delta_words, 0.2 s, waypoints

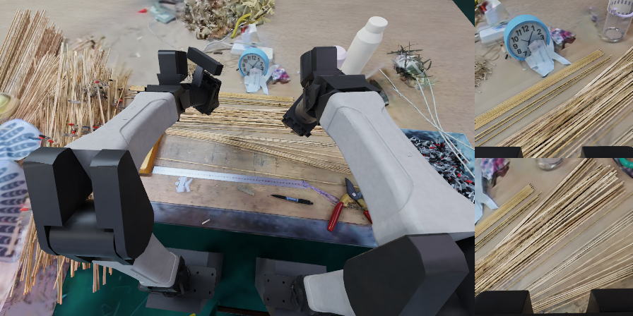R 150 440 320, 16 84 52, 75 24 -61, 15. L -75 457 429, 50 55 67, 77 6 -63, 13. Camera 598, 0 89 46, 100 0 0

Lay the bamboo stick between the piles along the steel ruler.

R left 13 down 24 away 16 tipnear 4 cw 9 tipleft 5 open 1 L right 9 down 29 away 32 tipaway 2 cw 9 tipleft 1 open 1
